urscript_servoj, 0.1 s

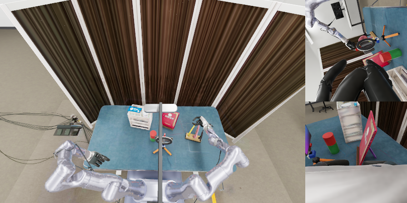R joints 45 -43 17 -89 -40 17 37, 516 -326 266, 27 87 -42, 93 -35 -12, 24, tips -13 98 111, -31 114 141, -31 74 86, -43 74 67, -58 71 57. L joints -23 -11 -20 -93 12 -67 -18, 163 331 321, 14 -97 -18, 24 21 -95, 33, tips 20 95 119, 44 119 142, 34 77 77, 47 83 63, 62 81 51. Camera -63 18 1289, 62 2 -79, 3 -100 0
servoj([0.7784, -0.7570, 0.2919, -1.5604, -0.6985, 0.2949, 0.6482]) # right
rq_move(192) # right
set_thumb([-0.013, 0.098, 0.111]) # right
set_index([-0.031, 0.114, 0.141]) # right
set_middle([-0.031, 0.074, 0.086]) # right
set_ring([-0.043, 0.074, 0.067]) # right
set_little([-0.058, 0.071, 0.057]) # right
servoj([-0.4080, -0.1841, -0.3446, -1.6255, 0.2048, -1.1666, -0.3176]) # left
rq_move(165) # left
set_thumb([0.020, 0.095, 0.119]) # left
set_index([0.044, 0.119, 0.142]) # left
set_middle([0.034, 0.077, 0.077]) # left
set_ring([0.047, 0.083, 0.063]) # left
set_little([0.062, 0.081, 0.051]) # left

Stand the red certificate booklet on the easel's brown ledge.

servoj([0.7519, -0.7401, 0.3024, -1.5823, -0.7134, 0.3072, 0.6547]) # right
rq_move(178) # right
rq_move(152) # left
set_index([0.044, 0.118, 0.142]) # left
